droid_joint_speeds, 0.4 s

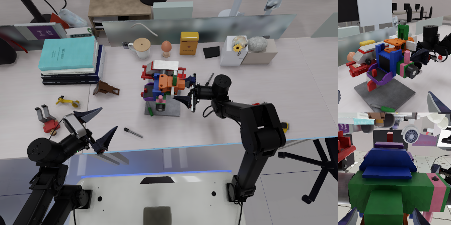R joints 11 115 56 57 -75 177, 394 -75 162, 10 99 -2, -99 10 0, 56. L joints -2 38 18 21 46 -1, 244 162 250, 64 -77 0, -77 -64 -1, 86. Camera 32 -29 793, 39 -3 -92, -4 -100 1

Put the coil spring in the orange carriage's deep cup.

[-0.02, 0.01, 0.00, 0.02, -0.02, 0.00, 0.35, 0.00, 0.00, 0.00, 0.00, 0.00, 0.00, 0.01]
